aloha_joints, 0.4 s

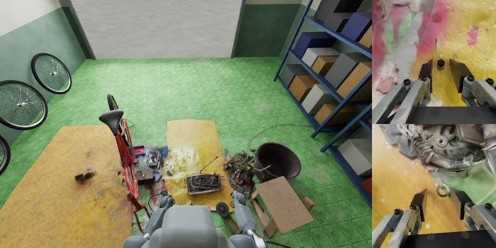R joints -57 61 15 65 62 -32 28, 463 -437 16, 40 -19 -90, -48 -88 -2, 38. L joints 60 -79 -5 -72 -53 30 -43, 456 189 12, 42 13 -90, 31 -95 1, 26. Camera -42 2 1548, 67 0 -74, -1 -100 -1
[1.039, -1.375, -0.092, -1.264, -0.918, 0.524, -0.751, 0.26, -1.001, 1.067, 0.270, 1.127, 1.076, -0.553, 0.495, 0.38]

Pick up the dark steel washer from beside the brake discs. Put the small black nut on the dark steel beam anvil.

[1.039, -1.375, -0.092, -1.263, -0.916, 0.523, -0.749, 0.26, -1.006, 1.061, 0.272, 1.128, 1.075, -0.552, 0.492, 0.38]
